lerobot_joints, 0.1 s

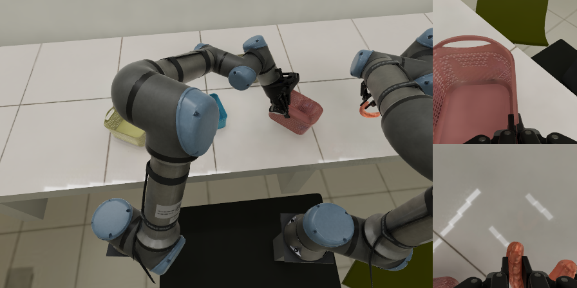R joints -107 -96 -109 -63 96 25, 460 -545 174, 7 9 -99, -66 -74 -12, 17. L joints -117 -120 -89 -66 54 97, 433 -255 134, -33 -50 -80, -83 55 1, 3. Camera -160 -6 940, 49 3 -87, 3 -100 -1
{"right_j1.pos": -106.6, "right_j2.pos": -95.5, "right_j3.pos": -109.2, "right_j4.pos": -62.5, "right_j5.pos": 96.4, "right_j6.pos": 25.2, "right_grip.pos": 20, "left_j1.pos": -117.3, "left_j2.pos": -120.4, "left_j3.pos": -88.6, "left_j4.pos": -65.9, "left_j5.pos": 53.6, "left_j6.pos": 97.1, "left_grip.pos": 4}

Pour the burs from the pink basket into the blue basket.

{"right_j1.pos": -106.6, "right_j2.pos": -95.5, "right_j3.pos": -109.2, "right_j4.pos": -62.5, "right_j5.pos": 96.4, "right_j6.pos": 25.2, "right_grip.pos": 0, "left_j1.pos": -116.9, "left_j2.pos": -124.3, "left_j3.pos": -95.8, "left_j4.pos": -50.2, "left_j5.pos": 48.0, "left_j6.pos": 96.3, "left_grip.pos": 1}
